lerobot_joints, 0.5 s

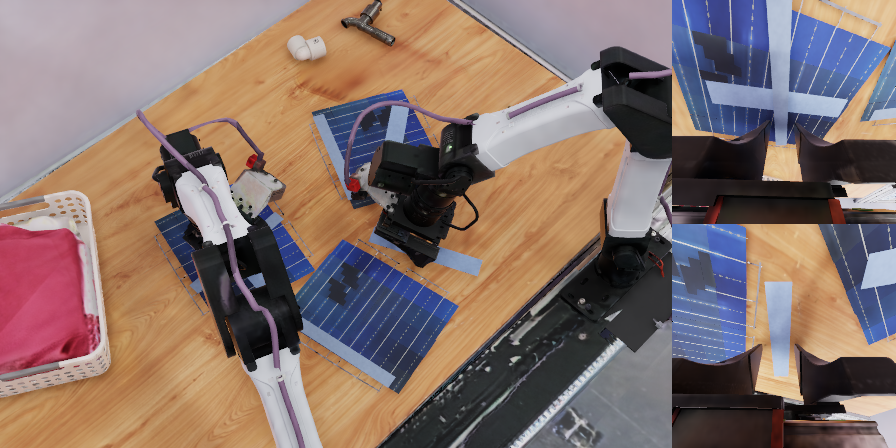R joints 40 96 55 -34 4 12, 232 -108 18, 24 13 -96, 46 -89 -1, 52. L joints -21 131 108 -61 13 65, 422 142 18, 0 -25 -97, -100 -8 2, 38. Camera -190 460 1186, 39 -36 -85, -68 -74 0
{"right_j1.pos": 40.3, "right_j2.pos": 96.1, "right_j3.pos": 55.2, "right_j4.pos": -33.7, "right_j5.pos": 3.6, "right_j6.pos": 12.3, "right_grip.pos": 59, "left_j1.pos": -20.5, "left_j2.pos": 131.5, "left_j3.pos": 107.6, "left_j4.pos": -60.5, "left_j5.pos": 13.4, "left_j6.pos": 64.8, "left_grip.pos": 43}

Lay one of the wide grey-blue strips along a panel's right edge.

{"right_j1.pos": 40.3, "right_j2.pos": 97.2, "right_j3.pos": 53.1, "right_j4.pos": -31.9, "right_j5.pos": 4.0, "right_j6.pos": 12.7, "right_grip.pos": 22, "left_j1.pos": -20.5, "left_j2.pos": 132.3, "left_j3.pos": 106.0, "left_j4.pos": -57.8, "left_j5.pos": 13.2, "left_j6.pos": 65.0, "left_grip.pos": 43}
